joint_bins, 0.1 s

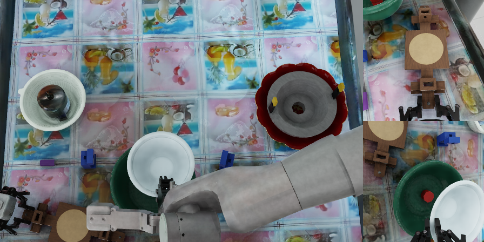R joints 91 13 -104 -121 116 60 -55, 281 58 119, 36 20 -91, 93 -3 36, 9. L joints -38 83 68 -86 -26 -26 -71, 264 353 24, -15 -60 -79, -97 25 0, 22. Camera 130 21 1089, 30 -1 -95, -3 -100 0

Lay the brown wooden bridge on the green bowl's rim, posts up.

125 122 124 129 127 122 123 0 128 128 128 128 128 128 128 0
